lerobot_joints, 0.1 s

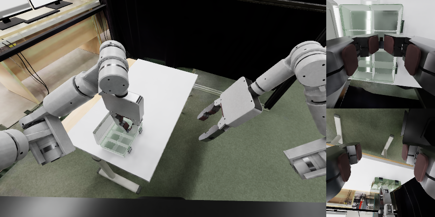R joints 147 -75 54 102 69 -111 -23, 460 -188 93, 4 42 -91, -100 9 -1, 101. L joints -135 -98 152 -99 -37 125 -58, 471 167 49, 9 8 -99, -36 -93 -10, 18. Torso joints 183. Base. Head 0 50. Camera 60 -1 717, 64 0 -77, 2 -100 1
{"right_j1.pos": 147.5, "right_j2.pos": -75.0, "right_j3.pos": 54.0, "right_j4.pos": 101.6, "right_j5.pos": 69.0, "right_j6.pos": -110.6, "right_j7.pos": -23.0, "right_grip.pos": 100, "left_j1.pos": -135.2, "left_j2.pos": -97.5, "left_j3.pos": 151.5, "left_j4.pos": -99.4, "left_j5.pos": -36.5, "left_j6.pos": 125.1, "left_j7.pos": -57.7, "left_grip.pos": 18, "t1.pos": 183.2, "forward.pos": 0.0, "left.pos": 0.0, "turn_left.pos": 0.0, "pan.pos": 0.0, "tilt.pos": 49.9}

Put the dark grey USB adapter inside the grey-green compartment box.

{"right_j1.pos": 147.5, "right_j2.pos": -75.0, "right_j3.pos": 54.0, "right_j4.pos": 101.6, "right_j5.pos": 69.0, "right_j6.pos": -110.6, "right_j7.pos": -23.0, "right_grip.pos": 100, "left_j1.pos": -134.3, "left_j2.pos": -98.0, "left_j3.pos": 151.1, "left_j4.pos": -99.4, "left_j5.pos": -35.3, "left_j6.pos": 125.5, "left_j7.pos": -57.1, "left_grip.pos": 27, "t1.pos": 183.2, "forward.pos": 0.0, "left.pos": 0.0, "turn_left.pos": 0.0, "pan.pos": 0.0, "tilt.pos": 49.8}
